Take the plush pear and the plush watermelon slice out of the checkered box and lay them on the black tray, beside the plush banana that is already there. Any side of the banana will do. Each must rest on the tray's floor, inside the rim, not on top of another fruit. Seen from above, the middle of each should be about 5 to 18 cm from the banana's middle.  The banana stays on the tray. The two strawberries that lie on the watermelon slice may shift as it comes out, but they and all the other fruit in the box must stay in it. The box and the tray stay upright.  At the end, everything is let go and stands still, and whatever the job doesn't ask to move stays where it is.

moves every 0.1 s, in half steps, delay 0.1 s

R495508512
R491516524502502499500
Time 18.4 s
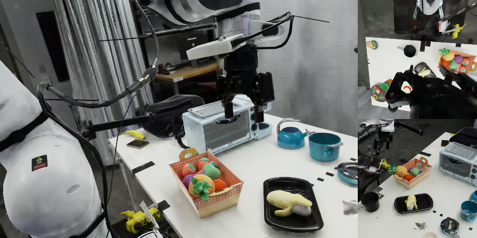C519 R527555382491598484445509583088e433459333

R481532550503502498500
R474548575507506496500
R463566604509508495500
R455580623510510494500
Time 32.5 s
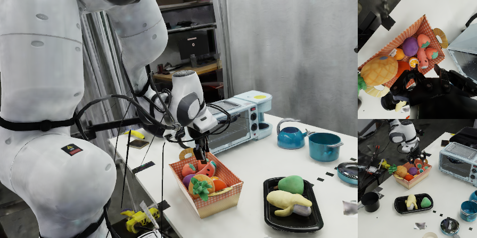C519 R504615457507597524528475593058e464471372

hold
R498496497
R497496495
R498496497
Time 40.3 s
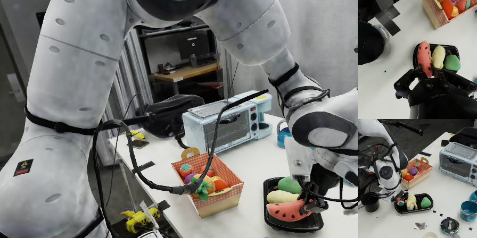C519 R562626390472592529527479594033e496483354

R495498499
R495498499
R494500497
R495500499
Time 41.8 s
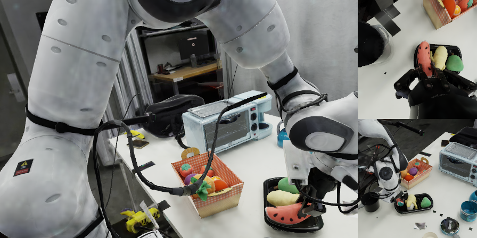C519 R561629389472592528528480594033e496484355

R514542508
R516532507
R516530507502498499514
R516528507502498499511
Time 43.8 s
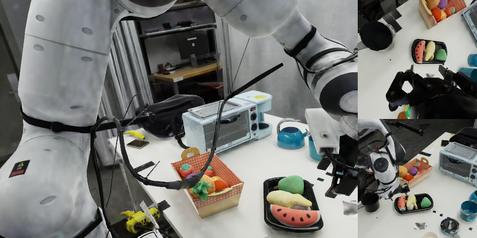C519 R574605385474591532526475593086e492478350

R478480482491500508500
R477488483490500506500
R478488482491502505500
R479488484491502505500
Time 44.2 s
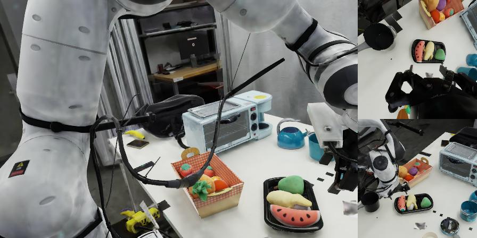C519 R574603384474591531526475593088e491478349

R481486488493502504500
R484486493
R488488495
R490494499
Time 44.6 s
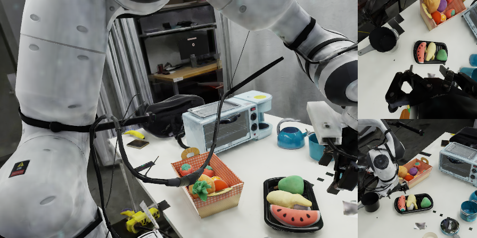C519 R573601383472592529528479594088e490477349

R493500500
R496502500
R500504500
R504504500
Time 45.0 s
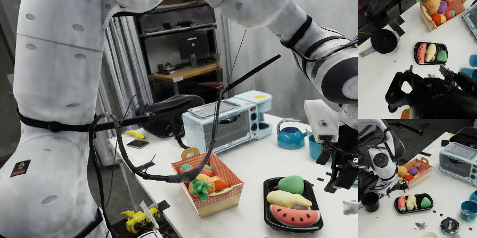C519 R571601382472592528528479594088e489476349

R504502500
R504502500
R505502501
R505502501
R505502501
R505502501
R505502501
R503502501
hold
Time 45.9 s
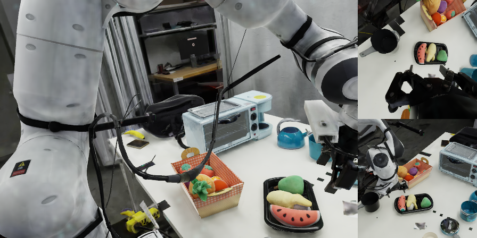C519 R572601382472592528528479594088e489476349

hold
hold
hold
hold
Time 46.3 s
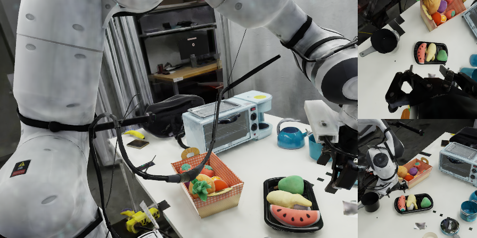C519 R572601382472592528528479594088e489476349

hold
hold
hold
hold
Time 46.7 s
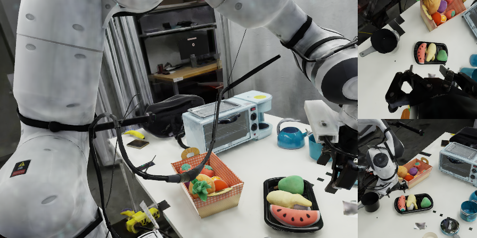C519 R572601382472592528528479594088e489476349

hold
hold
hold
hold
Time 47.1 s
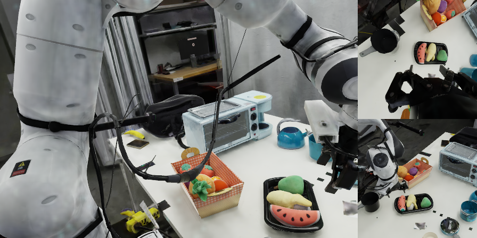C519 R572601382472592528528479594088e489476349

done
